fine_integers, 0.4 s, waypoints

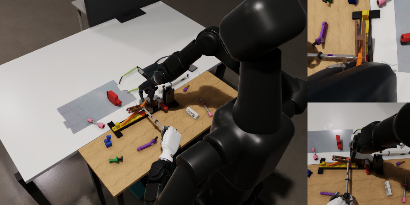R 477 66 82, -18 45 -87, 98 5 -18, 9, tips -30 92 168, -32 128 174, -33 99 117, -52 101 114, -69 103 109. L 302 79 64, 88 -26 -40, -4 -88 47, 15, tips -7 92 172, -7 131 183, 6 98 122, 25 101 123, 44 103 122. Camera -267 552 1054, 55 -39 -74, -58 -81 0
47661,6639,8153,-18801,-18863,-2754,877,-3038,9198,16790,-3178,12794,17450,-3256,9862,11713,-5153,10063,11362,-6937,10289,10856,30187,7888,6443,22972,2931,13871,1473,-727,9204,17182,-658,13117,18307,616,9813,12231,2546,10055,12331,4394,10289,12215

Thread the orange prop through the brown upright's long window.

47673,6625,8159,-18787,-18883,-2753,0,-3038,9162,16802,-3177,12791,17449,-3254,9864,11707,-5153,10063,11362,-6937,10289,10856,31008,7843,6696,22860,3142,13810,0,-715,9169,17192,-658,13047,18282,616,9813,12231,2546,10054,12331,4395,10289,12215
